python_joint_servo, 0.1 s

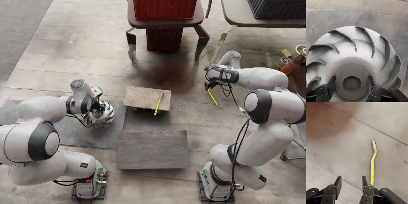R joints -34 21 31 -121 -5 138 -23, 570 -406 119, -2 13 -99, 37 -92 -12, 42. L joints -7 -12 6 -161 1 148 -4, 368 382 121, -1 -1 -100, 3 -100 1, 62. Camera -108 -17 1210, 46 2 -89, 2 -100 -1
right.servo_j([-0.599, 0.369, 0.542, -2.113, -0.094, 2.401, -0.408])
right.gripper.move(0.042)
left.servo_j([-0.119, -0.206, 0.106, -2.809, 0.021, 2.590, -0.076])
left.gripper.move(0.062)

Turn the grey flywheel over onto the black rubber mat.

right.servo_j([-0.576, 0.383, 0.504, -2.095, -0.164, 2.406, -0.374])
left.servo_j([-0.119, -0.185, 0.106, -2.821, 0.036, 2.630, -0.057])
left.gripper.move(0.021)
